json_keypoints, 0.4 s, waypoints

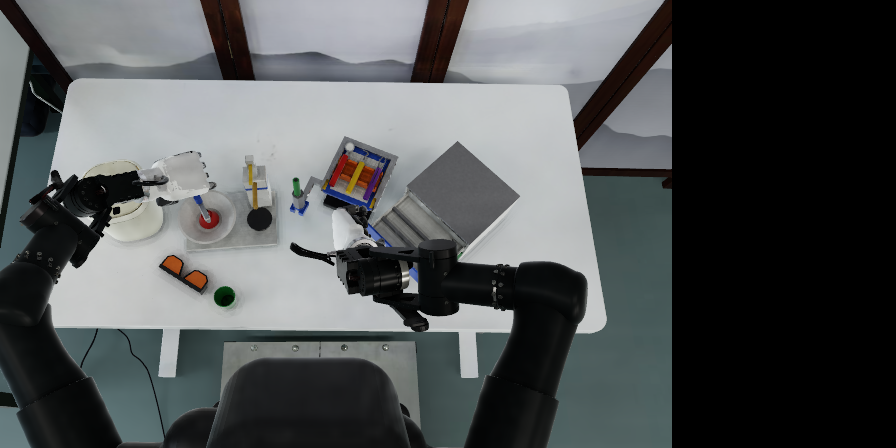R 418 -127 156, 6 -53 -85, 44 78 -45, 20, tips -55 127 175, -62 173 194, -61 125 142, -81 131 131, -100 135 121. L 516 237 145, 0 -1 -100, 40 -92 0, 64, tips 43 97 194, 49 185 206, 49 121 147, 71 121 140, 92 120 134. Camera 59 -41 1165, 36 -1 -93, 0 -100 1
{"right": {"points": [410.8, -63.4, 257.5, 409.6, -142.4, 164.9, 427.3, -111.0, 146.8], "thumb": [-54.7, 127.1, 175.4], "index": [-62.5, 172.8, 193.5], "middle": [-60.6, 125.3, 141.7], "ring": [-80.6, 130.7, 131.3], "little": [-100.4, 135.3, 121.4]}, "left": {"points": [516.2, 237.4, 265.2, 532.6, 198.4, 145.3, 498.9, 275.0, 145.0], "thumb": [43.3, 96.6, 194.2], "index": [49.4, 184.8, 206.0], "middle": [48.6, 120.5, 146.9], "ring": [70.6, 121.0, 139.8], "little": [92.1, 120.3, 134.1]}}

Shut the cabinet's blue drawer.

{"right": {"points": [411.0, -63.1, 234.9, 408.4, -144.0, 143.4, 428.2, -108.3, 122.7], "thumb": [-54.7, 127.4, 175.3], "index": [-62.5, 172.1, 193.5], "middle": [-60.5, 125.3, 141.7]}, "left": {"points": [516.3, 237.4, 265.2, 533.1, 197.1, 145.4, 498.5, 276.1, 145.0], "thumb": [43.4, 97.3, 194.2], "index": [49.5, 184.0, 206.2]}}
